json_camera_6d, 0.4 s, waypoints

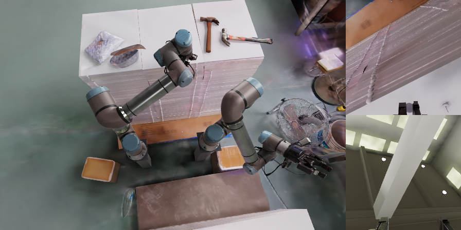R 682 254 860, 59 43 -68, 81 -27 53, 62. L 84 -343 1165, 12 0 99, -92 -36 12, 10. Camera 2097, 0 -38 -92
{"right": {"position": [0.682, 0.254, 0.860], "rotation": [-0.039, 0.862, 0.505, 0.807, -0.271, 0.525], "gripper": 0.062}, "left": {"position": [0.084, -0.343, 1.165], "rotation": [-0.361, 0.931, 0.045, -0.924, -0.364, 0.115], "gripper": 0.010}}

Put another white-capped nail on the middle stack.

{"right": {"position": [0.682, 0.254, 0.860], "rotation": [-0.041, 0.861, 0.506, 0.806, -0.271, 0.526], "gripper": 0.062}, "left": {"position": [0.075, -0.393, 1.214], "rotation": [-0.359, 0.933, 0.039, -0.921, -0.361, 0.147], "gripper": 0.000}}
